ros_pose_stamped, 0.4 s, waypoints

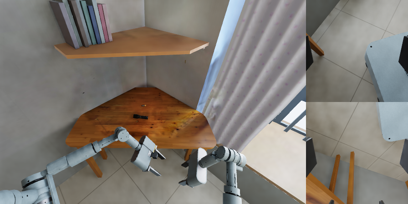R 358 -165 109, 10 33 -94, -96 29 0, 88. L 398 -39 118, -21 -66 -72, -96 29 1, 88. Base. Head 0 41. Camera 70 0 875, 76 1 -66, 1 -100 0
right_pose: {position: {x: 0.3580, y: -0.1653, z: 0.1088}, orientation: {x: -0.587, y: 0.791, z: 0.103, w: 0.139}}
right_gripper: {position: 0.0880}
left_pose: {position: {x: 0.3977, y: -0.0393, z: 0.1182}, orientation: {x: 0.551, y: -0.745, z: 0.221, w: 0.304}}
left_gripper: {position: 0.0875}
base: {forward: 0.0000, left: 0.0000, turn_left: 0.000}
head: {pan: 0.001, tilt: 0.721}

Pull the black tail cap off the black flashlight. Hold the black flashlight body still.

right_pose: {position: {x: 0.3578, y: -0.1656, z: 0.1097}, orientation: {x: -0.583, y: 0.794, z: 0.106, w: 0.137}}
right_gripper: {position: 0.0877}
left_pose: {position: {x: 0.3983, y: -0.0400, z: 0.1179}, orientation: {x: 0.552, y: -0.745, z: 0.221, w: 0.302}}
base: {forward: 0.0191, left: 0.0025, turn_left: 0.007}
